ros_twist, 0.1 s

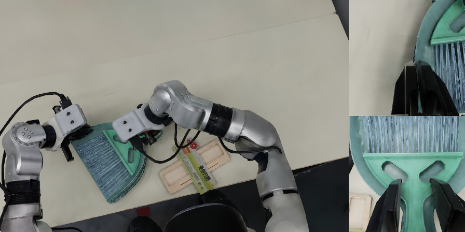R 279 93 109, -24 60 -77, 93 36 -1, 32. L 331 188 96, 15 -65 -75, -97 -24 1, 3. Camera 88 38 937, 26 -6 -96, -23 -97 0

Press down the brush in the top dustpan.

right_twist: {linear: {x: 0.001, y: -0.003, z: -0.033}, angular: {x: 0.00, y: 0.01, z: -0.03}}
right_gripper: {position: 0.006}
left_twist: {linear: {x: 0.000, y: 0.000, z: 0.000}, angular: {x: 0.02, y: -0.01, z: 0.00}}
left_gripper: {position: 0.000}
